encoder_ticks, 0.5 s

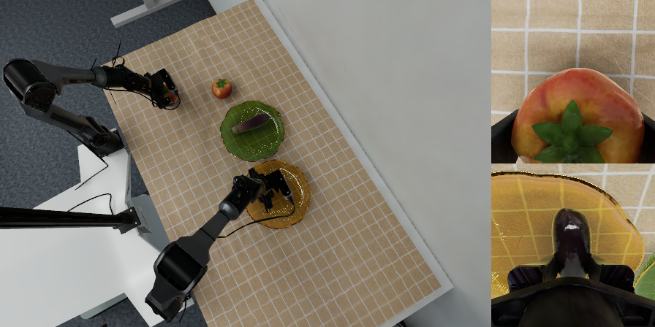R joints 25 118 -83 -12 42 34, 434 -135 51, 32 -1 -95, 3 100 0, 37. L joints 18 87 -31 -9 17 25, 269 373 35, 34 9 -94, 3 -100 -9, 76. Camera 312 -214 942, 11 21 -97, 88 -47 0
2330,3396,1105,1906,2527,2440,37,2253,3040,1691,1941,2242,2329,76

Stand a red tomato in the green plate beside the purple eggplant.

2334,3416,1127,1876,2469,2473,30,2253,3040,1691,1941,2242,2328,69
